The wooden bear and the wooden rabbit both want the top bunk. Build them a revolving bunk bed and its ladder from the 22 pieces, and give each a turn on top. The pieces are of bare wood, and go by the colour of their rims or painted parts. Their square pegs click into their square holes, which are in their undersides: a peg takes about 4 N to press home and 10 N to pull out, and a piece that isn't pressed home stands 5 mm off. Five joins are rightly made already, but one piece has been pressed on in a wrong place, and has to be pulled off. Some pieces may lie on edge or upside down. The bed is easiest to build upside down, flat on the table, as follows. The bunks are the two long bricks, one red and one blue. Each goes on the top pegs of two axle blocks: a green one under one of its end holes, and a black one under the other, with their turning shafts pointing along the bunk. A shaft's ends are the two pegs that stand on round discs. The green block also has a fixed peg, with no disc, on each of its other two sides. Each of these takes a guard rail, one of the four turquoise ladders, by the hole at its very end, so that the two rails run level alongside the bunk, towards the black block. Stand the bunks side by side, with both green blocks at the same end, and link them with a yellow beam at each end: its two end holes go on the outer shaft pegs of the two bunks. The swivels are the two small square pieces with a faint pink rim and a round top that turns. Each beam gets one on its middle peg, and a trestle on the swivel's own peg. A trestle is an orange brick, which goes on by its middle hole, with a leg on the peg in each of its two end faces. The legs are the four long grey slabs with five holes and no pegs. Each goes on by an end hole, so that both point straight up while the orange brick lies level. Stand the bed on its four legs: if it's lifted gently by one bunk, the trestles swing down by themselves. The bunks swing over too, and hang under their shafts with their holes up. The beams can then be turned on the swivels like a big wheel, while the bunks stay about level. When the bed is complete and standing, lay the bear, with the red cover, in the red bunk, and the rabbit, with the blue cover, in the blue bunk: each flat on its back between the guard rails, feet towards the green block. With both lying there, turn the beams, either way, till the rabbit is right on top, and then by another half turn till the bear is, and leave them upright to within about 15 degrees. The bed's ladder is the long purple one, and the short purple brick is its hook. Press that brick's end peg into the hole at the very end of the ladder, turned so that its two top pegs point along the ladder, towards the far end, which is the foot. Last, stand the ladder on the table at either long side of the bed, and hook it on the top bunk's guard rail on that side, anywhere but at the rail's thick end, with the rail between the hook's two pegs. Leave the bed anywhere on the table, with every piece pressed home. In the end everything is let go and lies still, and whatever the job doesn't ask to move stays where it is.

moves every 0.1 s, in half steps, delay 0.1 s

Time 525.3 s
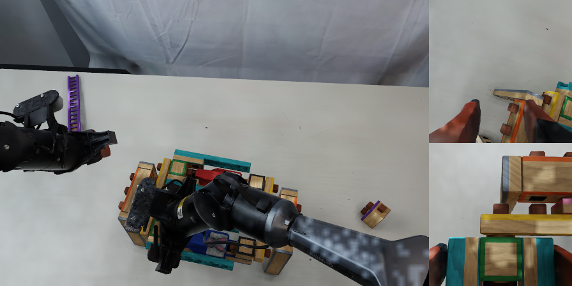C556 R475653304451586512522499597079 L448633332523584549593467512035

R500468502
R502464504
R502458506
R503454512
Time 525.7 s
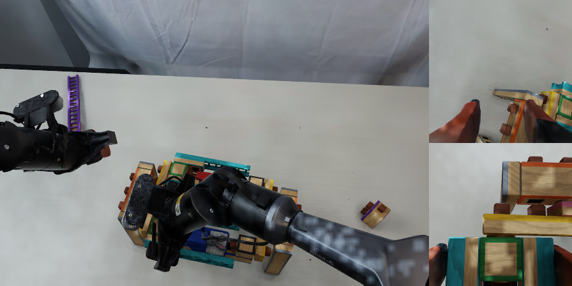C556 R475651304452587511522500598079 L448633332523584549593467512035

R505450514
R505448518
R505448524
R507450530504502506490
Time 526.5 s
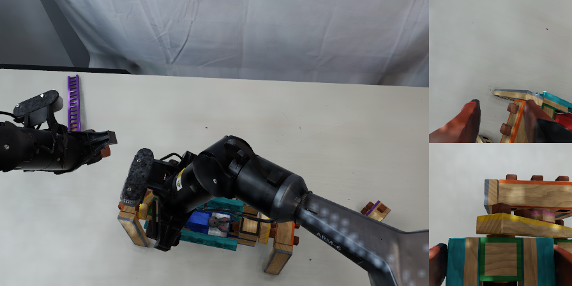C556 R477640310452587511522500598079 L448633332523584549593467512035

R510478538
R508484536
R508488534
R507492530
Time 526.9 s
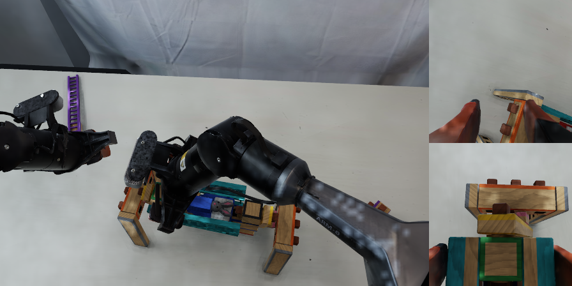C556 R478637316452587512522499598079 L448633332523584549593467512035

R507496528
R505496518
R502498510
R500498506
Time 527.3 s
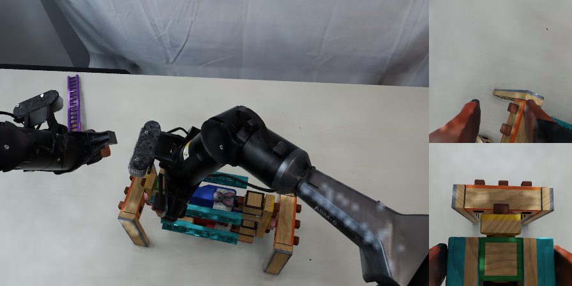C556 R479637319452587512522499598079 L448633332523584549593467512035

hold
R502498510
R503498516
R505498524
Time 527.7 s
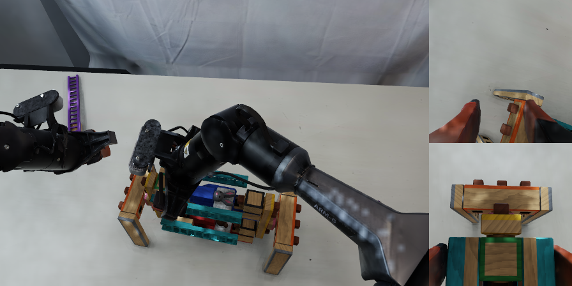C556 R479637320452587512522499598079 L448633332523584549593467512035

R505500528
R507504530
R507506530
R505510530
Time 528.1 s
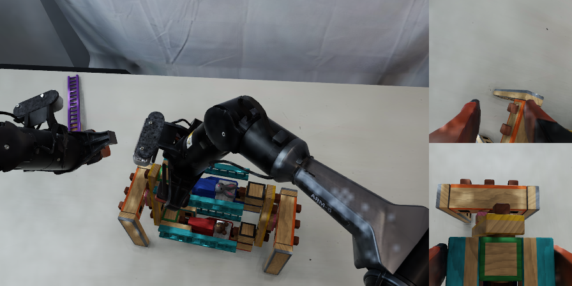C556 R480637324452587512522499598079 L448633332523584549593467512035

R505512530
R505516530
R505518528
R505522526
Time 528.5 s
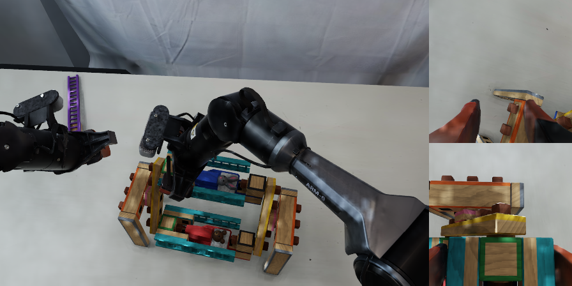C556 R481640329452587512522499598079 L448633332523584549593467512035

R503524524
R503526522
R503528520
R501530516
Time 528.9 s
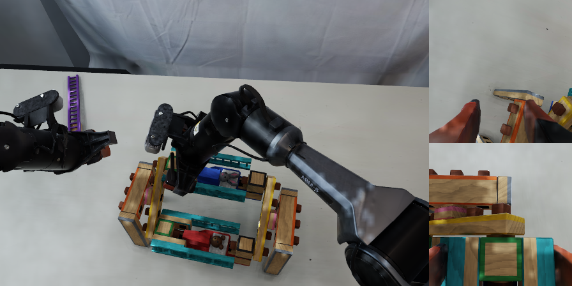C556 R482644333452587511522500597079 L448633332523584549593467512035

R501528512
R500520508
R500518506
R500516504
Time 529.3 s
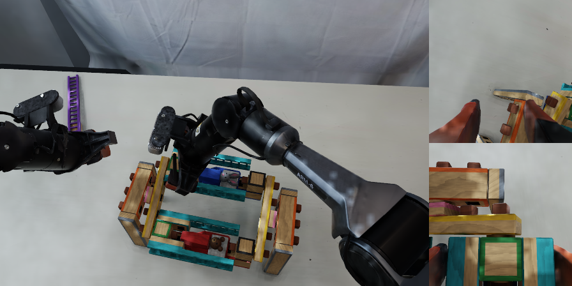C556 R482648335452587511522500598079 L448633332523584549593467512035

R500518504
R498520502
R498520500
R498516500
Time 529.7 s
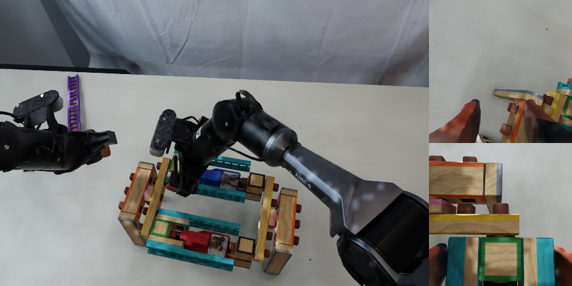C556 R482651335452587511522500598079 L448633332523584549593467512035

R498508498
hold
hold
hold
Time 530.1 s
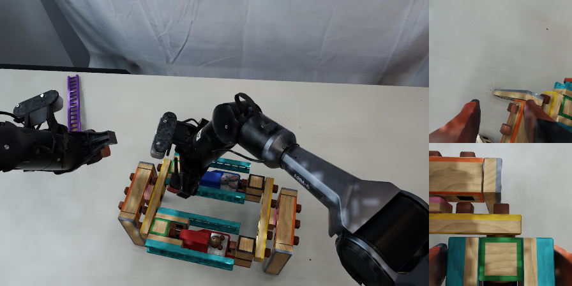C556 R482652335452587511522500598079 L448633332523584549593467512035

hold
hold
hold
hold
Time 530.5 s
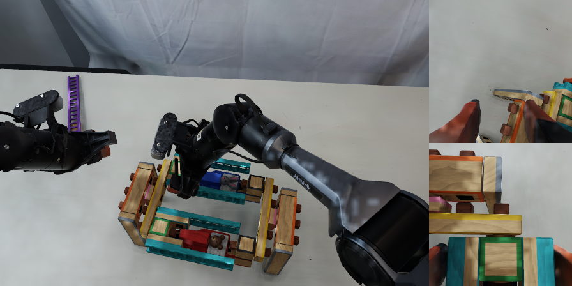C556 R482653335451587511522500598079 L448633332523584549593467512035

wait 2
R500496502
R500496502502500498490
R500496502502500498515
R500496502502500498515
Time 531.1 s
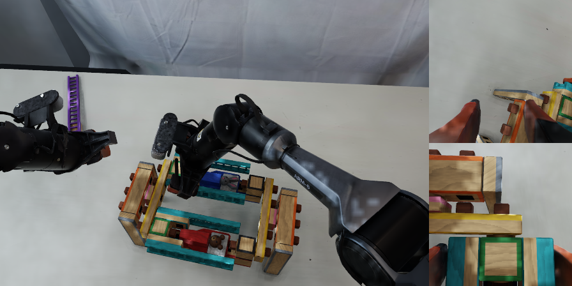C556 R482653335451587511522500598081 L448633332523584549593467512035

R502496502502500498512
R502496504
R502496502
R500496502
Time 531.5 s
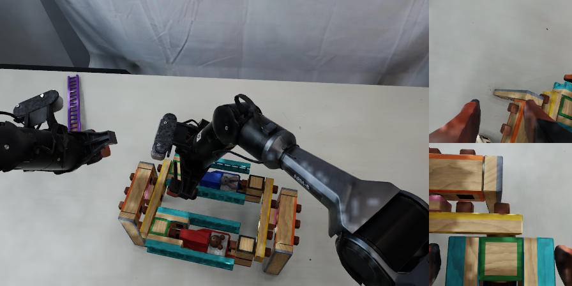C556 R482653335452587512521499598093 L448633332523584549593467512035

hold
R508482498
R516470495
R517454475498500504500
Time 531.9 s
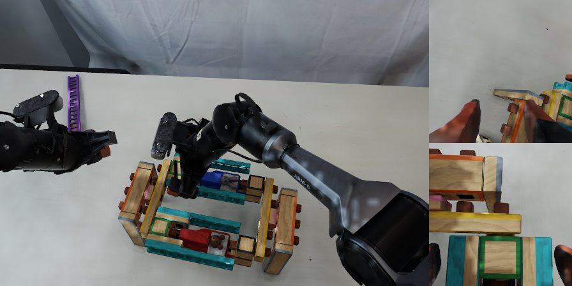C556 R483651335452587511521499598093 L448633332523584549593467512035

R514444457500500506500
R505460436500502510500
R494482418498502510500
R482496411499502512500
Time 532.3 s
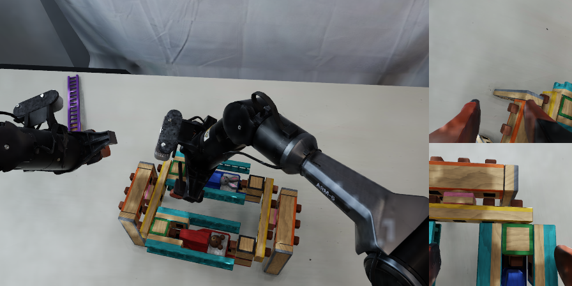C556 R485643326449585512520498598093 L448633332523584549593467512035

R483500443498502510500
R488502447499504512500
R491506446501504512500
R494506450500504510500
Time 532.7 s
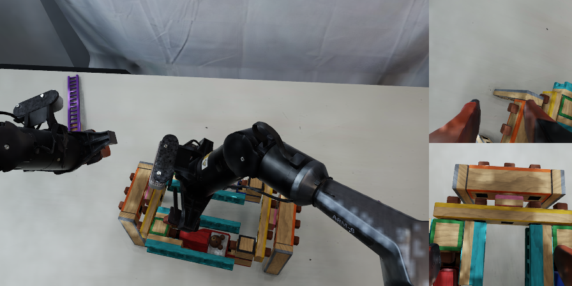C556 R483643314446583511520499598093 L448633332523584549593467512035

R494506454500504510500
R496506462500506510500
R498506466500506508500
R499504480500506506500
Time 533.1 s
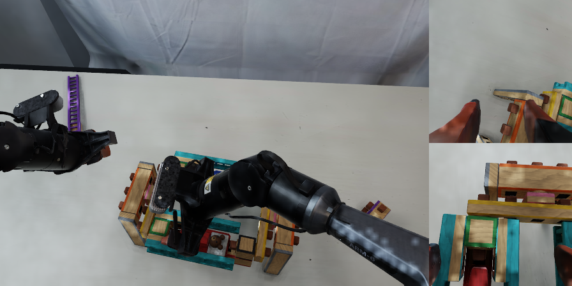C556 R483644307443581512520499598093 L448633332523584549593467512035

R497506484498504506500
R499508486498504506500
R499510486500504504500
R499508488
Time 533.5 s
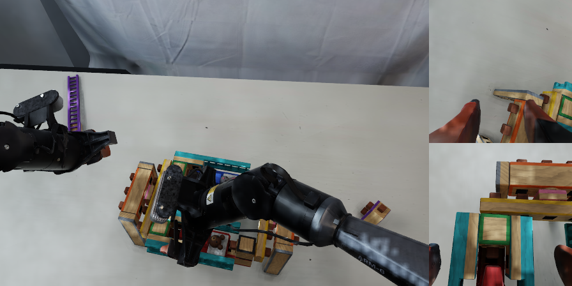C556 R483644304441580512521500598093 L448633332523584549593467512035

R496510494
R492514500
R492516502
R496516504
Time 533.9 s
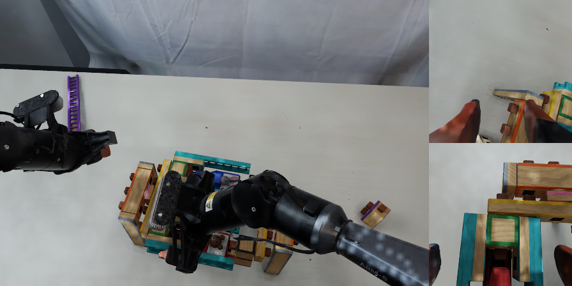C556 R482644302440579513520499598093 L448633332523584549593467512035

R498516504
R500516502
R500516502
R500516504
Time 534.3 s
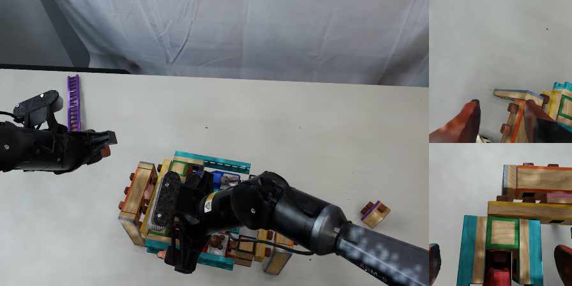C556 R482645302440579513520499598093 L448633332523584549593467512035

R498514502
R498508502
hold
hold
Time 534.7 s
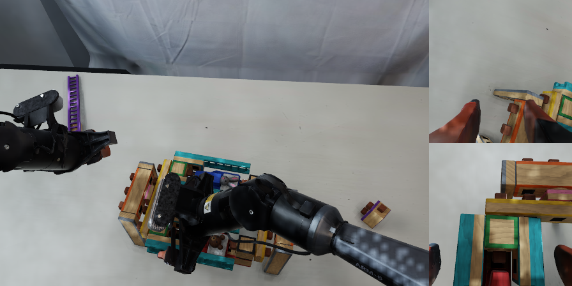C556 R481646303441579513521499598093 L448633332523584549593467512035

hold
R488512497490500502500
R478520493484498505500
R474522491482496505500
R478516499490496504500
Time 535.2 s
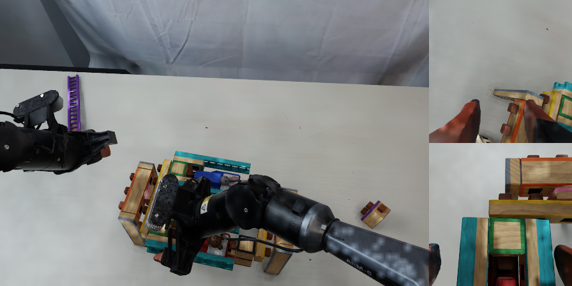C556 R479649302440579509523506597093 L448633332523584549593467512035

R484510505
R488510507
R490508510502500502500
R491506512
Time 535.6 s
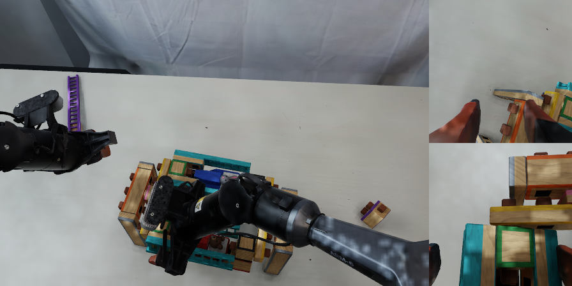C556 R477653302439579506522510597093 L448633332523584549593467512035

R492502510
R494504508
R494504508
R494502506
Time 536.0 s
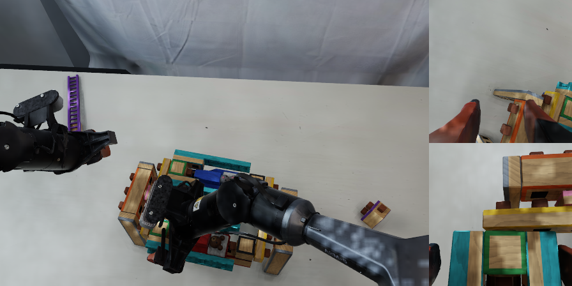C556 R476654303439579507523510597093 L448633332523584549593467512035

R496498506
R496494506502500500460
R496492506502500500460
R498492504502498500460
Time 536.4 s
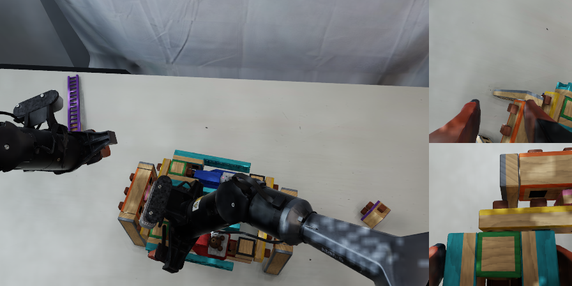C556 R476655304439579507523510597083 L448633332523584549593467512035

R498492504502498502460
R498492502502498502460
R498492502
R498494504
R498494502
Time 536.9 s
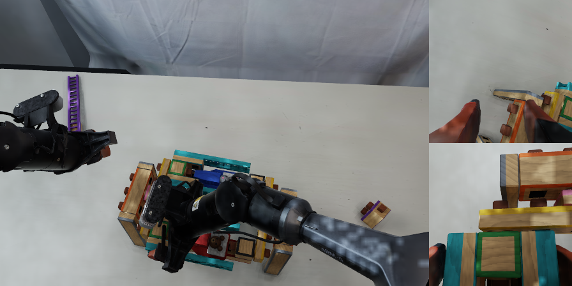C556 R476655304439579507523510597082 L448633332523584549593467512035

R498496502
R498496502
R498496502
R498496502
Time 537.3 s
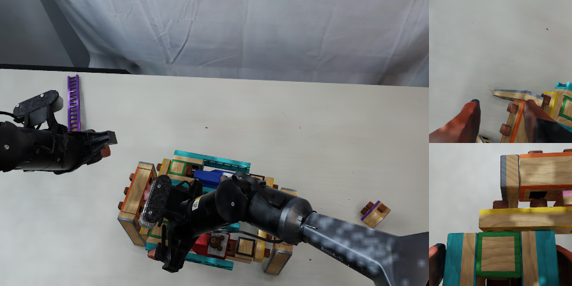C556 R476655304439579507523509597082 L448633332523584549593467512035

hold
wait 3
R500492500498500500490
R500486498496500502490
R500478498494502502490
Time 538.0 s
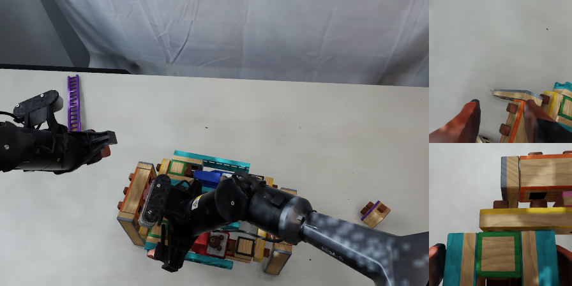C556 R476654304438579506522510597082 L448633332523584549593467512035

R502474500494500502490
R502468502494500502490
R504464506494500502490
R506462510
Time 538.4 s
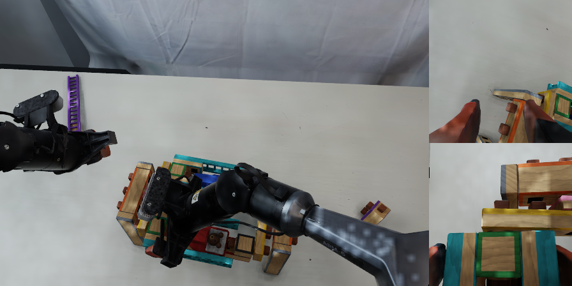C556 R475651304438578503522514596082 L448633332523584549593467512035

R507462512496500500490
R509464516
R509466520496500500490
R511470522
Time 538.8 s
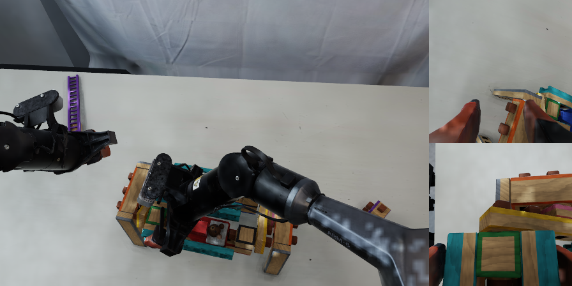C556 R476644307437577501523517596082 L448633332523584549594467512035

R509474522
R509482520
R507486518
R507488518
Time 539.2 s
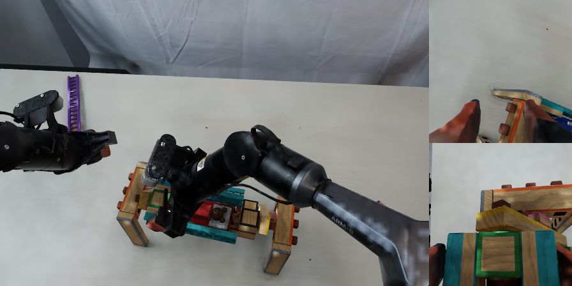C556 R477640312436577502523517596082 L448633332523584549594467512035

R507492518
R506494510
R504496508
R504496508
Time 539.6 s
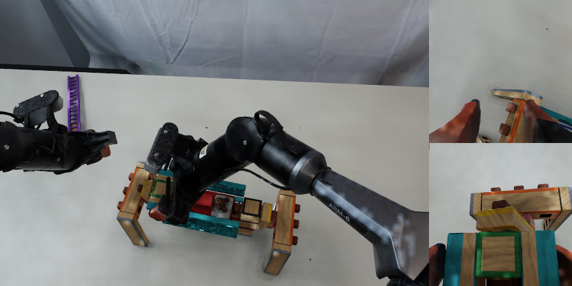C556 R478639316436577501523517596082 L448633332523584549594467512035

R505496512
R504498508
R504498508
R504500508
